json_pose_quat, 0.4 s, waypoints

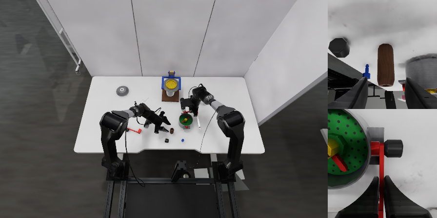R 363 -129 69, -1 7 -100, 100 10 -1, 5. L 241 26 73, -18 -69 -70, 97 -26 0, 42. Camera -151 46 1043, 47 0 -88, 2 -100 1
{"right": {"position": [0.363, -0.129, 0.069], "rotation": [0.028, -0.672, -0.740, -0.020], "gripper": 0.005}, "left": {"position": [0.241, 0.026, 0.073], "rotation": [0.236, 0.731, 0.563, -0.306], "gripper": 0.042}}

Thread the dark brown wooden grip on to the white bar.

{"right": {"gripper": 0.000}, "left": {"position": [0.237, 0.024, 0.062], "rotation": [0.252, 0.720, 0.544, -0.350]}}
